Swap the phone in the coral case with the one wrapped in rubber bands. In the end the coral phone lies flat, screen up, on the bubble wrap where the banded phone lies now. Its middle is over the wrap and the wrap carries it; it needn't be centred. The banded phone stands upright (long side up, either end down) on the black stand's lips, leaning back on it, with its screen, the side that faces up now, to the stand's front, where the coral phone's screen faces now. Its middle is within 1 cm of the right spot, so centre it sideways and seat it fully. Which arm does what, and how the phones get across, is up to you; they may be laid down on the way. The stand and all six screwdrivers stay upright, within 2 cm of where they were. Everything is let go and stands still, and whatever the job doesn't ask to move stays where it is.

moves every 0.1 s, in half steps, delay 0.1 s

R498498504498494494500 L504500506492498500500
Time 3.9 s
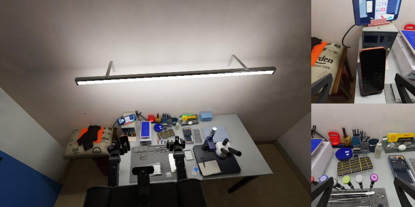C546 R535754395494535593600503506099e554768281 L423756388495537593600498506099e419768273

R493490512499486490500 L509502513482496499500
R495486520495476482500 L520492527476492497500
R496480530496470476500 L532488536470490494500
R494480532496468474500 L536490538468492494500
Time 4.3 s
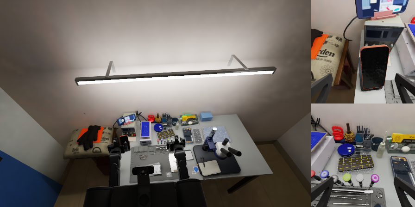C546 R534753397485540590598493519099e561766285 L424756391490553584599498513099e422768282

R492488530492468475500 L534496538466492494500
R490490527492468475500 L528508536464490494500
R492488532494468476500 L528514540466492494500e513480587
R494490530494468476500 L518524533472494496500e498480566
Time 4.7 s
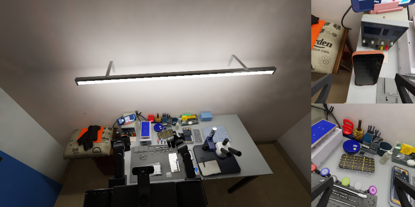C546 R532751401474548584590481539099e573761295 L428755396488570570598497520099e427766297

R496496532492470473500 L504532526476496501500
R498500532492470473492 L497530512484498501500
R496500534492470475492 L498520504492500501500
R500506534490470475494 L498508500
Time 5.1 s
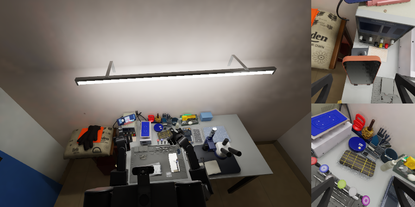C546 R530750406464559572572469562091e583751309 L430759401487578561597498522099e427764305

R500508536490470475500 L500506500
R504512538490470473500 L500504500
R504514536490470475500 L500506500e486496503
R506516536490472475500 L498504500e484496503
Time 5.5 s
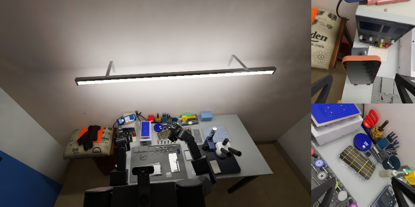C546 R529751412460570559550462578091e588741322 L430759400487579560597498523099e427764305

R506516536490472475500 L496502502
R504516536490472475500
R504514538490472475500
R506514538488474475500
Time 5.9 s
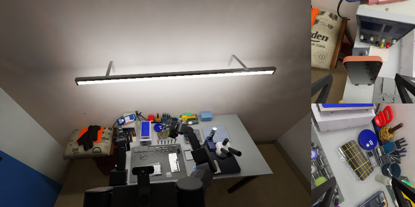C546 R528753418461580546524461589091e587730335 L429760401486579560597500523099e426763306

R504516538488474475500
R494520536487472477500
R488524531485472477500
R488534529485474477500
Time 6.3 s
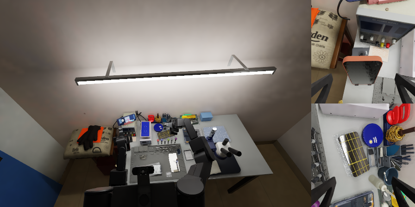C546 R528757424469589532498465594091e582719348 L430760401486579560597500523099e425763306

R488540529485474477500 Le486498501
R483556521483478477500e444424565 Le486498501
R481566517482482475500e430424562
R495556512486486475500
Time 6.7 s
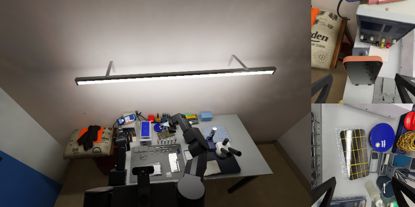C546 R525765428476595521479474594091e573709358 L429760401486579560597500523099e424763306

R494554506487494485500
R502552506493496486500
R504550502493496488500
R500538504493496490500
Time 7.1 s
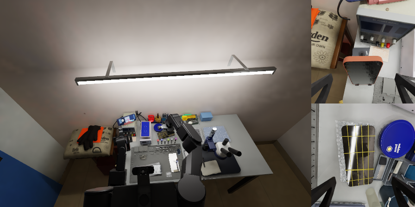C546 R523776429485598513470483594091e562703364 L429760401486579560597500523099e424763306

R502516506497500492500
R503510508
R504512504498502500500
R508518500e475488508
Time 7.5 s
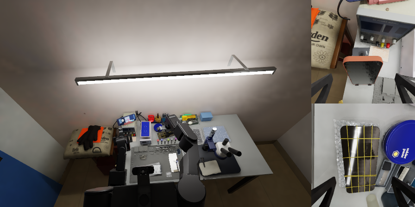C546 R523781429488599510469487594091e555702366 L429760401486579560597500523099e424763306

R502514502498500496500
R504508506499498492500
R502508506
R502510506
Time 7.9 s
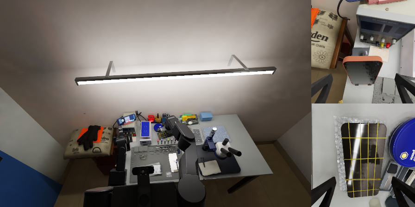C546 R523786429491599508469489594091e551701367 L429760401486579560597500523099e424763306

R504506504
R508504502
hold
hold
